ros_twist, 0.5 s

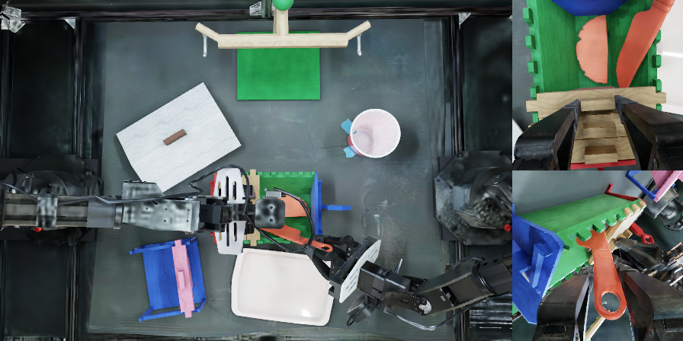R -87 -88 132, 33 79 -52, -42 62 66, 21. L -17 27 109, 0 -43 -90, -100 0 0, 33. Camera 5 0 900, 7 2 -100, -1 -100 -2

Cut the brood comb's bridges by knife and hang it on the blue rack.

right_twist: {linear: {x: 0.000, y: 0.016, z: -0.006}, angular: {x: 0.02, y: 0.00, z: 0.00}}
right_gripper: {position: 0.000}
left_twist: {linear: {x: 0.000, y: 0.000, z: 0.000}, angular: {x: 0.00, y: 0.00, z: 0.00}}
left_gripper: {position: 0.000}
